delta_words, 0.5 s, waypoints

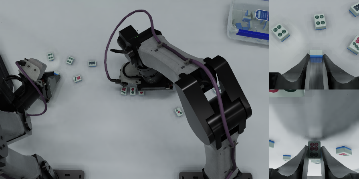R 106 837 290, 27 96 -4, 8 2 100, 16. L -249 836 324, 49 30 82, 86 0 -51, 16. Camera 860, -1 95 32, 100 1 0

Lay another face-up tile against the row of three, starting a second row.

R left 43 up 57 away 22 tipaway 7 cw 19 tipleft 24 close 6 L right 2 down 9 near 4 tipnear 2 tipright 1 open 19
